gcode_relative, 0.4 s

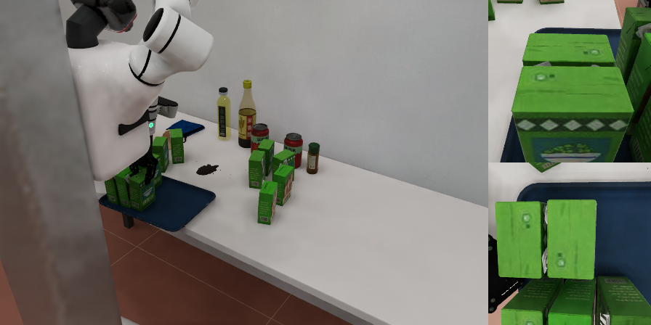R 150 34 104, -15 7 -99, -1 -100 -7, 35. L 196 149 15, 0 -72 -69, -100 1 0, 0. Camera -659 -744 788, 75 42 -51, 49 -87 0

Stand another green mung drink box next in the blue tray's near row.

T1 G91 G1 X-0.3 Y0.2 Z-1.5 A0.0 B-0.2 C0.0 S50.0
